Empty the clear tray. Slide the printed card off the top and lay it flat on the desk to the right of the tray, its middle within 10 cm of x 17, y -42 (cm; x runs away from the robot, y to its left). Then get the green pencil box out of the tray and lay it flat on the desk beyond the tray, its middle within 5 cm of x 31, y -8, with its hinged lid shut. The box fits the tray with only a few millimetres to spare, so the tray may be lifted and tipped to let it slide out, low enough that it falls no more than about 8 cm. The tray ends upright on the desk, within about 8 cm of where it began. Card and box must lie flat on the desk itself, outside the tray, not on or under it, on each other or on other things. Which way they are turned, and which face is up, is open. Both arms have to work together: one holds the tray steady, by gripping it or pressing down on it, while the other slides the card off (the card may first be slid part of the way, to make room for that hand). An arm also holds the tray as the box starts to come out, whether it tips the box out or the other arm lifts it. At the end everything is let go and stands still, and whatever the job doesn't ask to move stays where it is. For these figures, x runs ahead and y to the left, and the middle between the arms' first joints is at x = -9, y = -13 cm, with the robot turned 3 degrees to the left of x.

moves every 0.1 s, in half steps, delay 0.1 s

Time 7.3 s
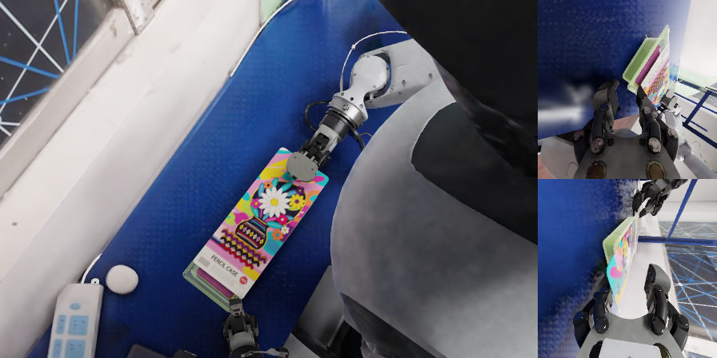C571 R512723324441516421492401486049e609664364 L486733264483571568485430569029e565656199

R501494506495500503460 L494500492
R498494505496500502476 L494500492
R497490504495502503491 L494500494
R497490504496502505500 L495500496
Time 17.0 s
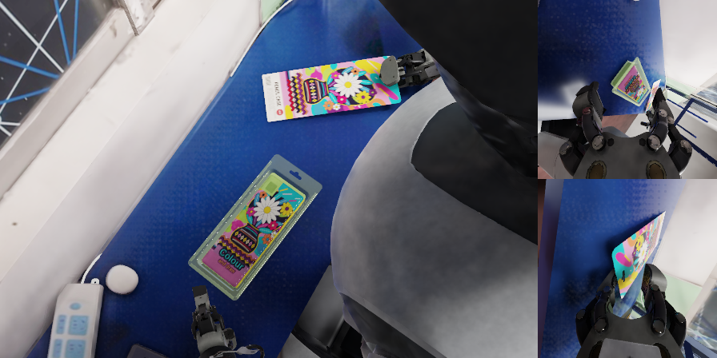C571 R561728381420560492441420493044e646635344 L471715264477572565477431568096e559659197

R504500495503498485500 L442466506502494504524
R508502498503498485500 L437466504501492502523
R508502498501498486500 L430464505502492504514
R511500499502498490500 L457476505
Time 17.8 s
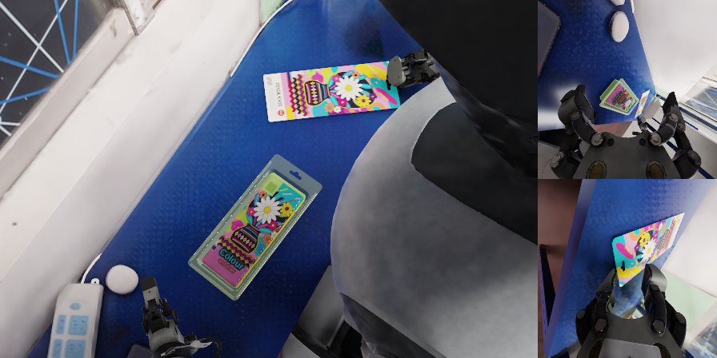C571 R567728382429570492430429491044e647629345 L457708264471571564474430566120e549667199

R523490501499498503506
R511482499501496506506
R507482501501496506500
R507486501
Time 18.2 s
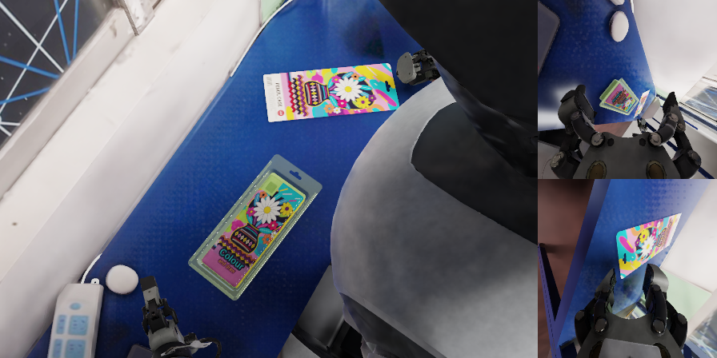C571 R571726382428568491433427489049e648627344 L457708264471571564474429566120e549667199

R507488501499496503500
R504488500e502508483
R504490500499498503500e502512478
R502486504500498504500
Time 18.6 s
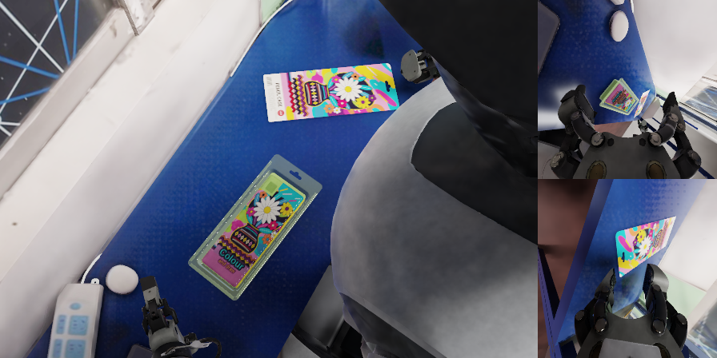C571 R572723382427567488434426489049e649627342 L457708264471571564474429566120e549667199

R503490501
R501494502
hold
Re501506493
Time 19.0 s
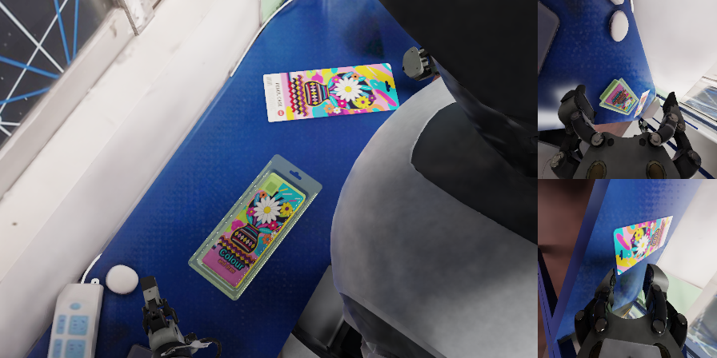C571 R573722382426566488435425488049e649627341 L457708264471571564474429566120e549667199

Re501506493
hold
hold
hold
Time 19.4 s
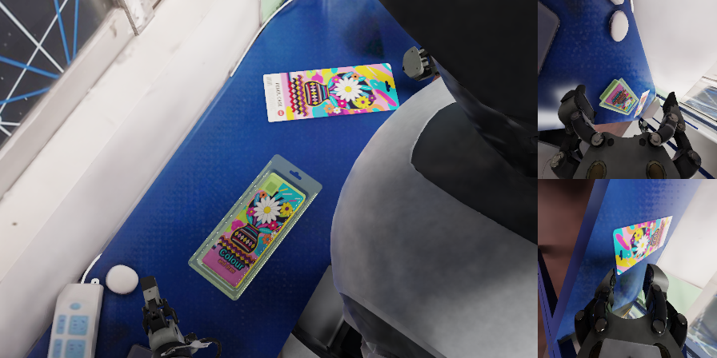C571 R572722382426566488435425488049e649628341 L457708264471571564474429566120e549667199

hold
R481492476498486510500
R464482454497474520500
R475490466496482514500
R471494468495482512500
R458490455492476515500
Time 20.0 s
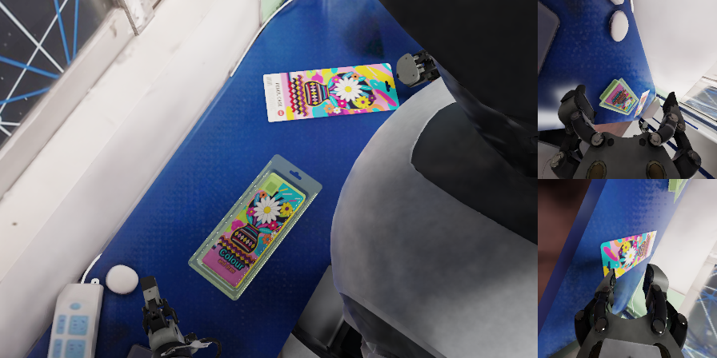C571 R567719376422558476445418481049e648630342 L457708264471571564474429566120e549667199

R466492466495482512500
R466494466495482512500
R458496455491476514500
R463496465494482510500
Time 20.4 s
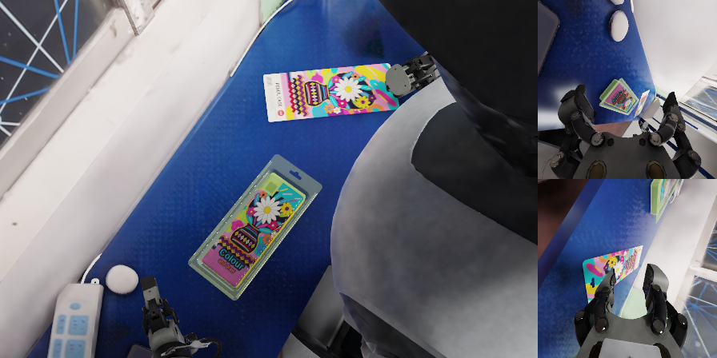C571 R560717368421549462457413477049e646633347 L457708264471571564474429566120e549667199

R462498468494484510505
R453498455493480513505
R461498464494484510500
R459498465494484510500
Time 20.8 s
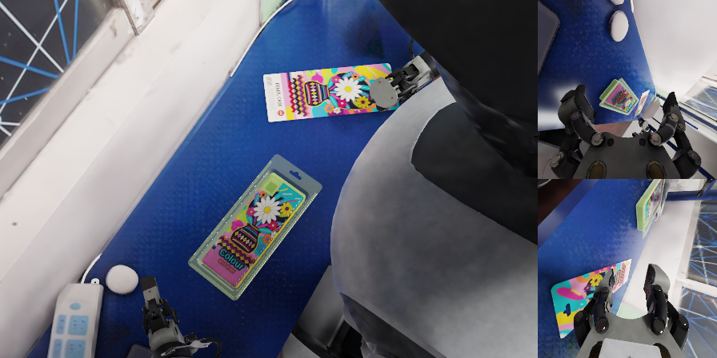C571 R551717360423540450467409476053e642638352 L457708264471571564474429566120e549667199

R452502457492480511500
R459500465493484508500e471526531
R456502469493484508500e468530529
R449508459491482509500
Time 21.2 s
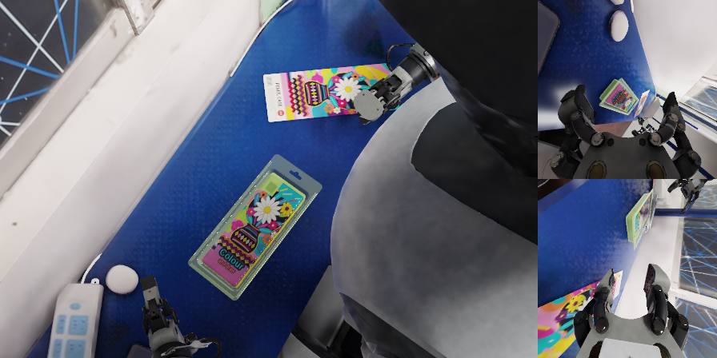C571 R543717353427533440476406478053e636644357 L457708264471571564474429566120e549667199

R450506466493486508500
R449508468493486508500
R447514465492486506500
R445514466492488506500
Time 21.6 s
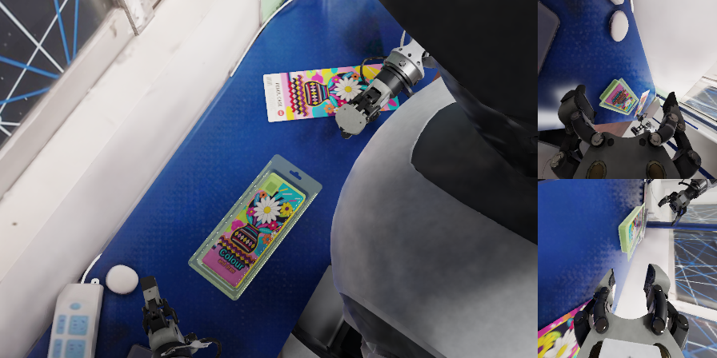C571 R532719345434525429484403481053e628653359 L457708264471571564474429566120e549667199

R466508479496492505500
R474508485497494504500
R475510484496494502500
R472508481495494503500
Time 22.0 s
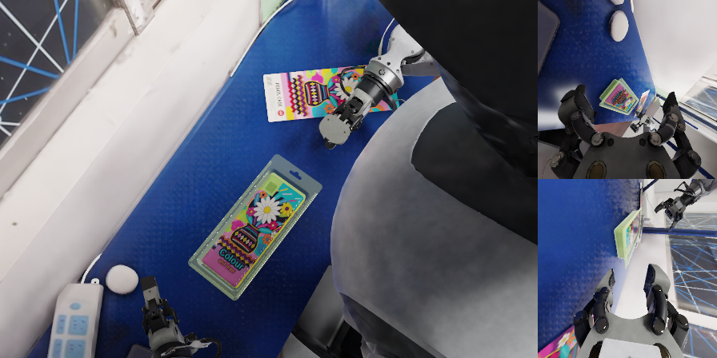C571 R526721341437521425488402483053e621659359 L457708264471571564474429566120e549667199

R476508485496496502500
R483508489498496501500
R487506489e483506511
R488506490498498501500e486502512
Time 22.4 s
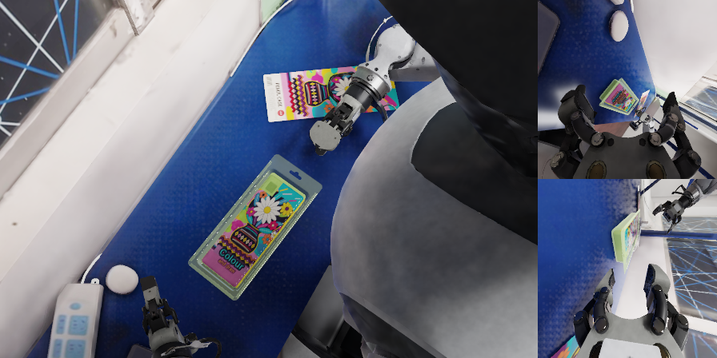C571 R522722338439519423490402484053e617663359 L457708264471571564474429566120e549667199

R492504493
R491504496498498501500
R490504494
R492506493498498501500
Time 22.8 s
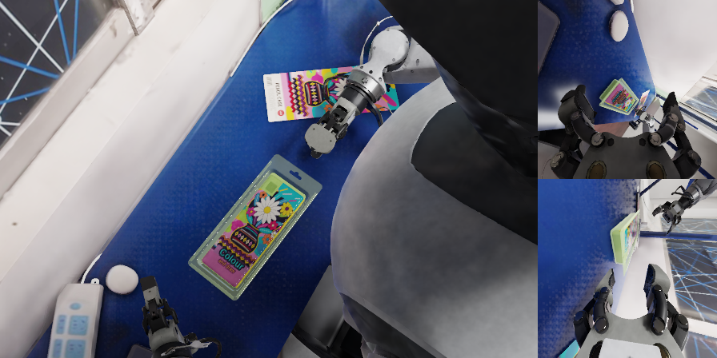C571 R520722337440518422491402484053e615663360 L457708264471571564474429566120e549667199

R497504495
hold
hold
hold
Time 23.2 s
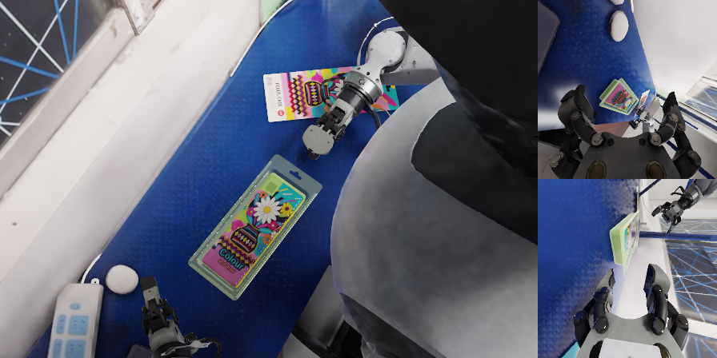C571 R520723337440517422492402485053e614665360 L457708264471571564474429566120e549667199

R482506475
R466510453
R468504456
R475498466
R476498472e488504507
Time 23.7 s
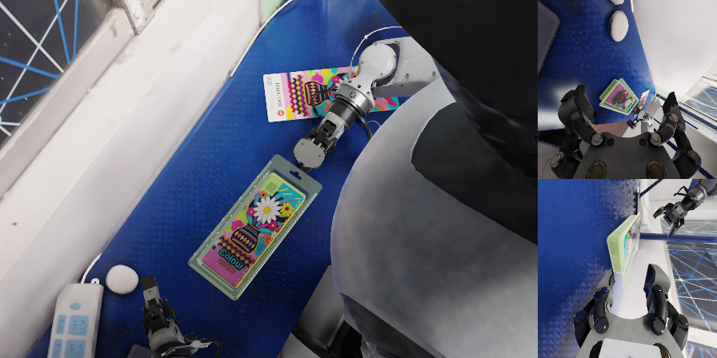C571 R515724330440518422491402485053e612667357 L457708264471571564474429566120e549667199

R480496475e490500510
R489498483
R496496493496498502460
R498492496495498503460
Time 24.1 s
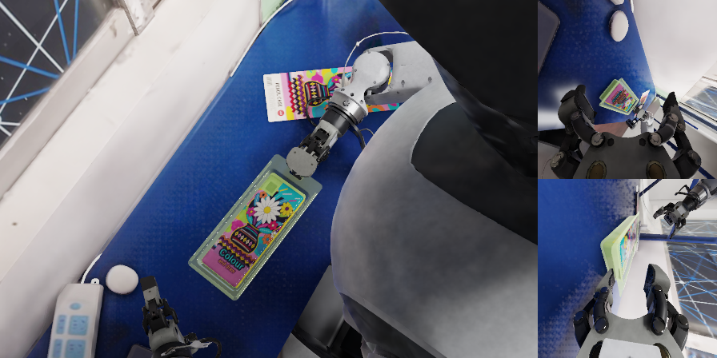C571 R512724326441517421492401485048e610668358 L457708264471571564474429566120e549667199

R497490499493500504460
R497488499494502506477
R498490501494502506492e497496511
R501490502493500504500e498494513
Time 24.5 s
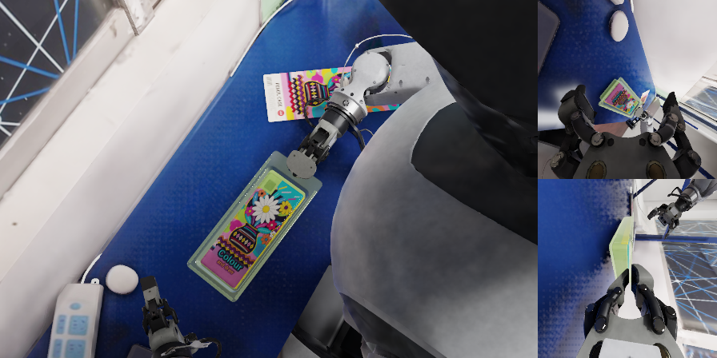C571 R511722326440511421495401490002e610668358 L457708264471571564474429566120e549667199

R502478504491498505500
R499460503489500508500
R498472501492502506498
R500488500
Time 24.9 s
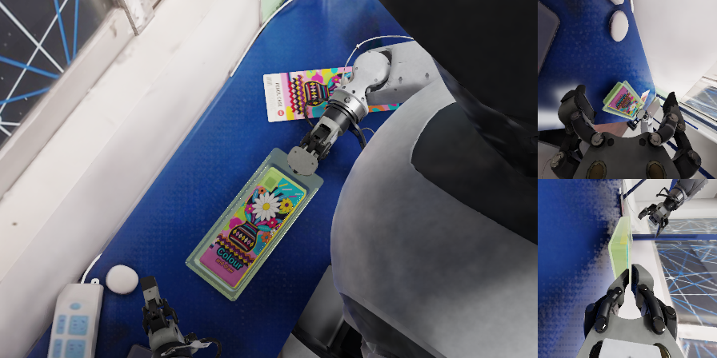C571 R511718326440504420499400496002e609667359 L457708264471571564474429566120e549667199

hold
R498496501
R497496504
R497496504
R498496501
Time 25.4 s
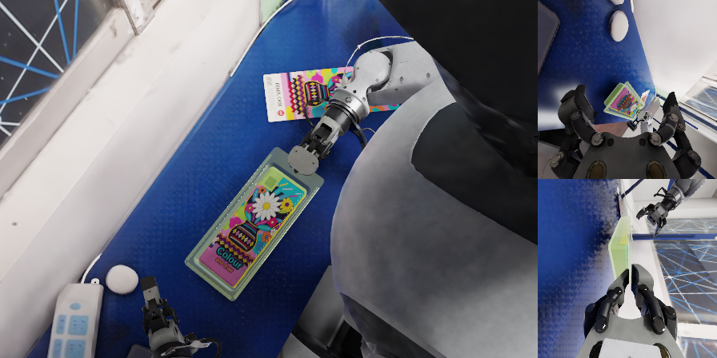C571 R512717326440503420499400497002e610667359 L457708264471571564474429566120e549667199

hold
hold
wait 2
R489500506491504487498
R478500510481508474498
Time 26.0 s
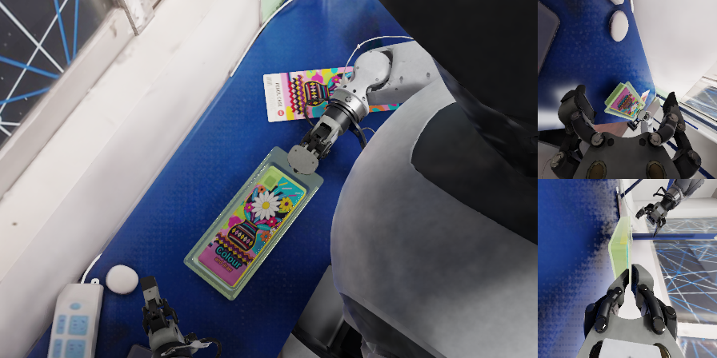C571 R511717326439503421495400500002e610667359 L457708264471571564474429566120e549667199

R472498508479508473498
R473498505477508474498
R473498505474508473498
R476500506474508473498
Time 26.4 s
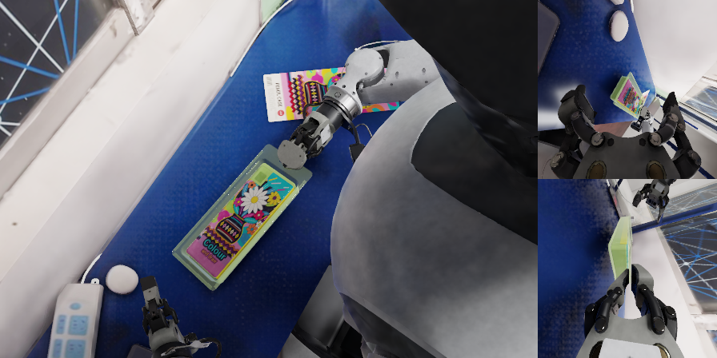C571 R506716328435503424477404515002e608668359 L457708264471571564474429566120e549667199

R478500505474508473498
R478500505474508473498
R480500504472506474498
R481500503472506474498
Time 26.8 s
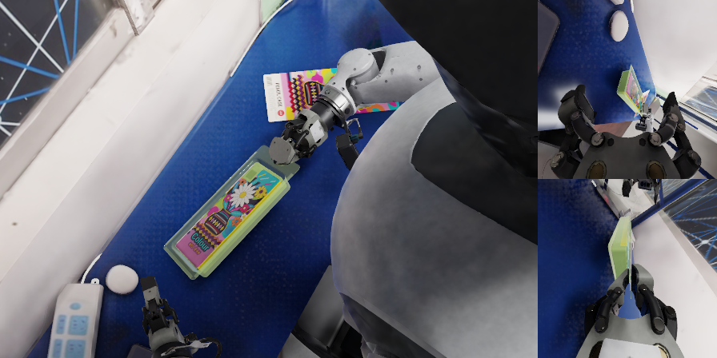C571 R501716330431503428460415535002e607669359 L457708264471571564474429566120e549667199

R481502503472506474498
R480502504471506475498
R480504504472506477498
R480506504472506477498
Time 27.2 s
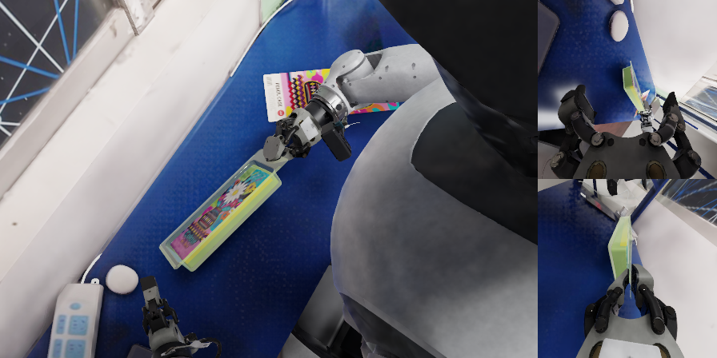C571 R497716331428502431447434553002e604670358 L457708264471571564474429566120e549667199

R481506503471506475498
R482504505473506478498
R488502504482504487498
R490502503481502485498
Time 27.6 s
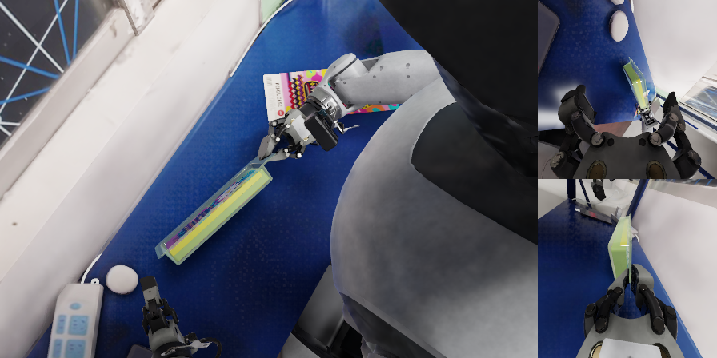C571 R494718332425501433440454566002e602672356 L457708264471571564474429566120e549667199

R489504501473502478498
R492504502470502478498
R496502500472502477498
R496502500471502475498
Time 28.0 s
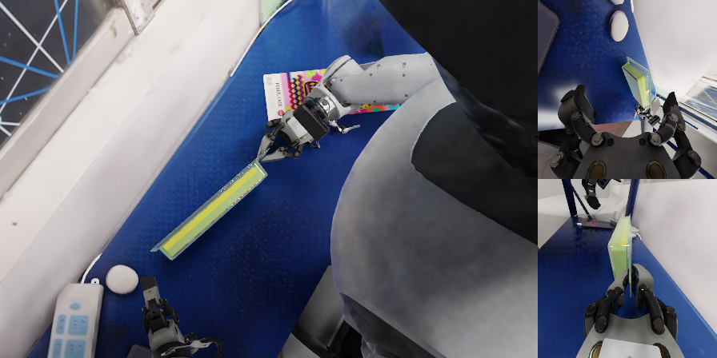C571 R493719333425500434436478573002e600673355 L457708264471571564474429566120e549667199

R499500498469502476498
R499502498469500476498e497496511
R499504498471500475498e496494518
R503506496472498474498
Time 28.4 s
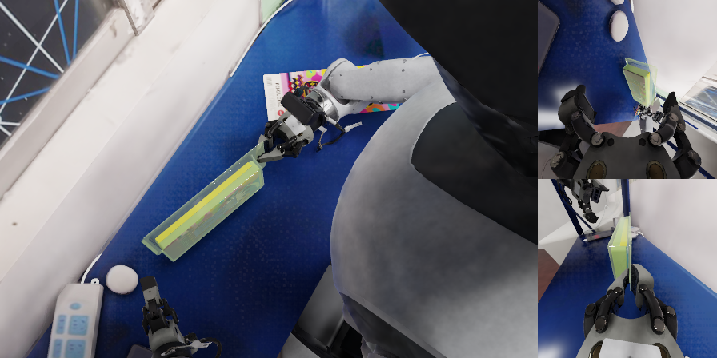C571 R492719334424500435436510576002e600674355 L457708264471571564474429566120e549667199

R503504496471498475498
R499502498471500475498e495488525
R499502498471500475498
R505504497472496474498
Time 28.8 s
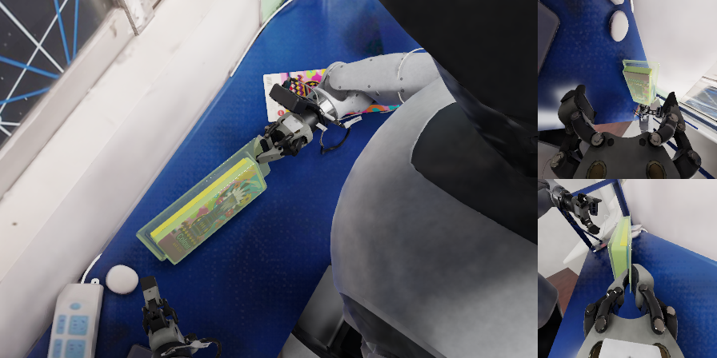C571 R492719334423500436440535572002e599672358 L457708264471571564474429566120e549667199

R505504497472496474498
R505506497487496484498
R505508497
R504504498
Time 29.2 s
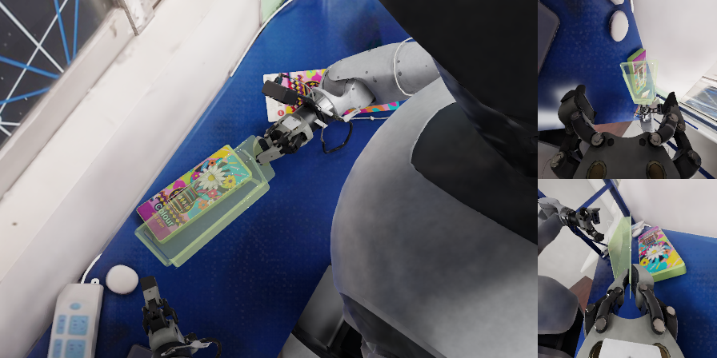C571 R492720333424500435445553565002e598669364 L457708264471571564474429566120e549667199

hold
R502504499
R502502499
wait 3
R506500494513498511498
R510500490523498522498
R509496491525498525498
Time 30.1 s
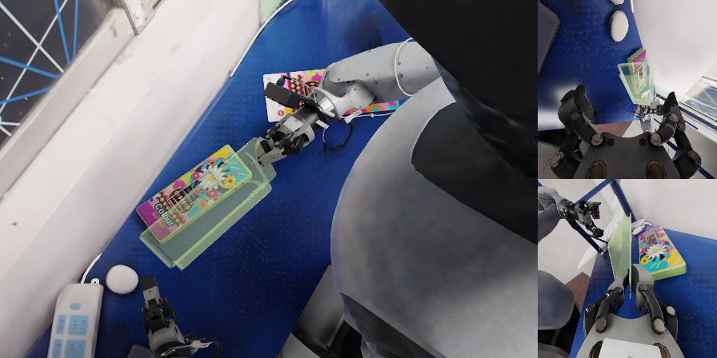C571 R493720333425501434440542568002e598669365 L457708264471571564474429566120e549667199

R510494488525498525498e500486521
R508494489525498525498e499482528
R516498487527494524498
R512496489527496524498
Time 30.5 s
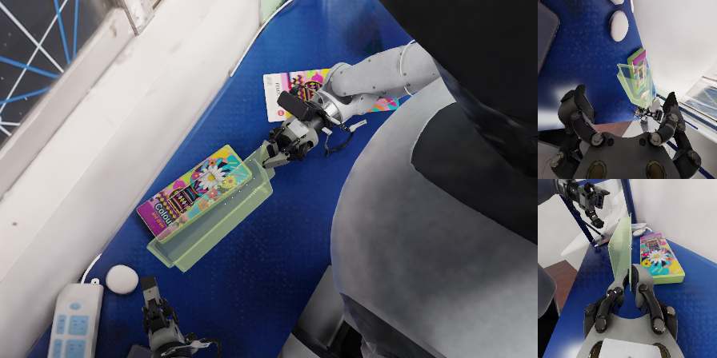C571 R495719330426500432433517573002e599667366 L457708264471571564474429566120e549667199

R512496489527496524498
R512496489525496525498
R512496489526496527498
R512496489526496527498
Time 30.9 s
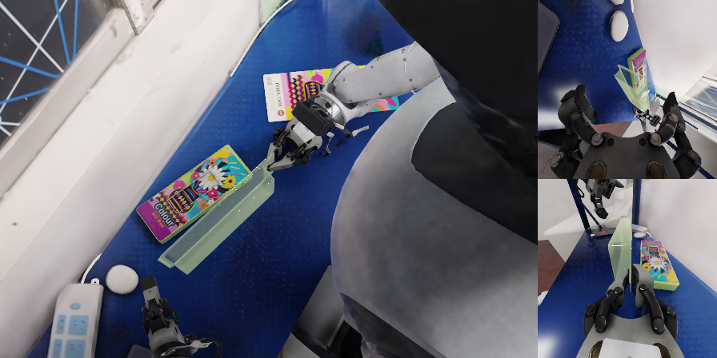C571 R498718328428500431431489571002e600666368 L457708264471571564474429566120e549667199

R514494488525496525498
R513494486525496525498
R513494486527496524498
R512494489527496524498
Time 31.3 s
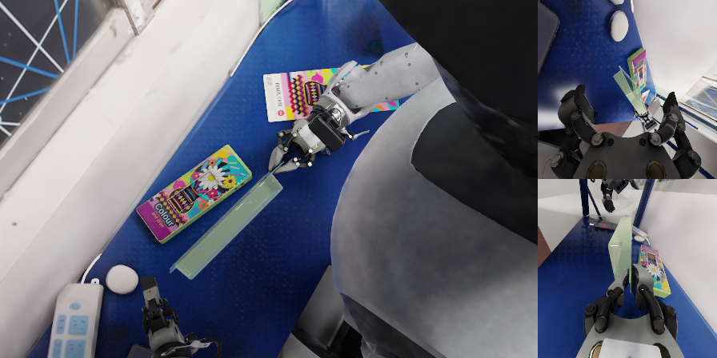C571 R500718326430500429433466566002e601665368 L457708264471571564474429566120e549667199

R512494489527496524498
R512494489525496525498
R514494488525496525498
R514496488525496525498
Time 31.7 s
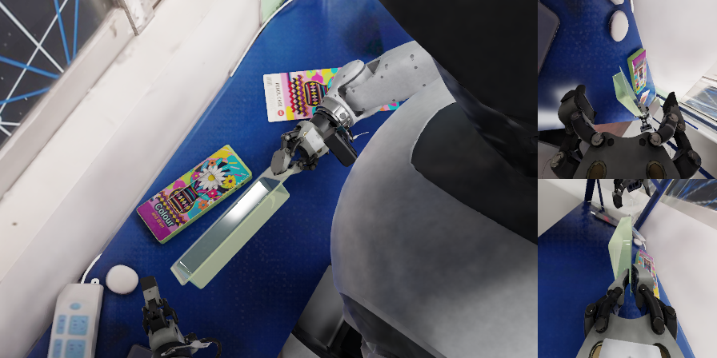C571 R502716324432501427442439553002e603663369 L457708264471571564474429566120e549667199

R512496489525496525498
R512498489525496525498
R512498489525494525498
R513500486525494525498
